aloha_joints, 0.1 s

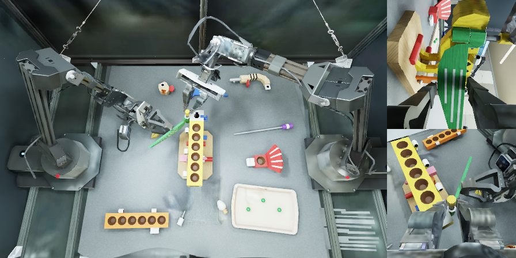R joints -34 34 -24 47 83 80, 138 50 168, -60 38 -70, 51 86 3, 13. L joints 52 29 46 -93 87 -109, 97 116 93, -57 -82 -1, 6 -5 100, 37. Camera -146 29 828, 32 1 -95, 1 -100 0
[0.905, 0.511, 0.808, -1.627, 1.521, -1.906, 0.61, -0.585, 0.591, -0.419, 0.813, 1.448, 1.403, 0.21]

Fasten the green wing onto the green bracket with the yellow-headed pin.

[0.905, 0.511, 0.808, -1.626, 1.521, -1.906, 0.00, -0.581, 0.617, -0.409, 0.801, 1.434, 1.397, 0.00]
